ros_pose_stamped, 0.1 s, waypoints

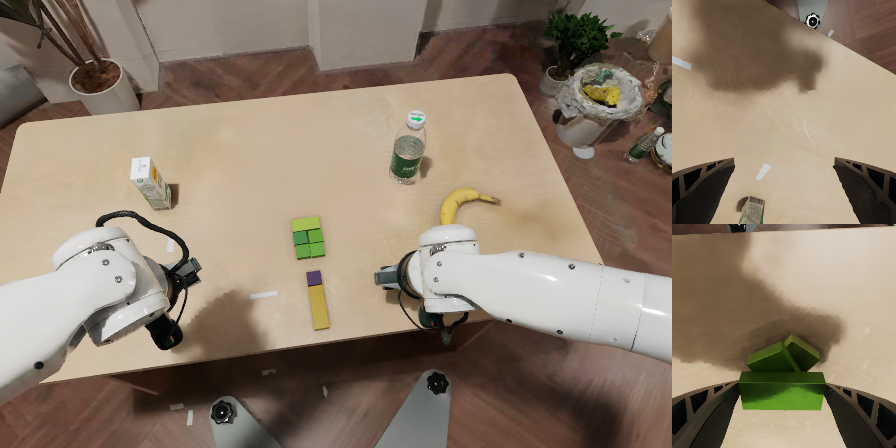R 453 -156 40, 34 -1 -94, 1 100 0, 55. L 428 255 132, 30 17 -94, -48 88 0, 70. Camera 175 13 772, 47 -6 -88, -11 -99 1
right_pose: {position: {x: 0.4535, y: -0.1556, z: 0.0401}, orientation: {x: 0.006, y: 0.985, z: -0.002, w: 0.173}}
right_gripper: {position: 0.0549}
left_pose: {position: {x: 0.4280, y: 0.2552, z: 0.1321}, orientation: {x: -0.242, y: 0.954, z: 0.044, w: 0.169}}
left_gripper: {position: 0.0699}

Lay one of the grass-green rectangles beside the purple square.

right_pose: {position: {x: 0.4535, y: -0.1556, z: 0.0441}, orientation: {x: 0.005, y: 0.985, z: -0.002, w: 0.173}}
right_gripper: {position: 0.0466}
left_pose: {position: {x: 0.4279, y: 0.2551, z: 0.1325}, orientation: {x: -0.236, y: 0.956, z: 0.043, w: 0.169}}
